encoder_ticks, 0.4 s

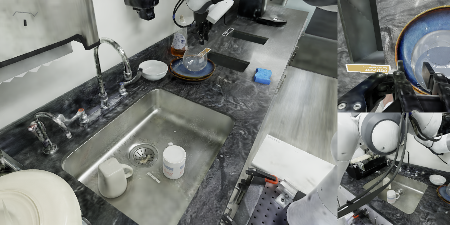R joints -41 37 18 -77 -33 117 -10, 633 -429 169, -4 -35 -94, 8 93 -35, 31. Camera 194 451 545, 43 -62 -65, -80 -60 5
1576,2468,2247,1174,1674,3377,1933,31

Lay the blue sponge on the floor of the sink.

1459,2221,2253,833,1759,3487,1947,72
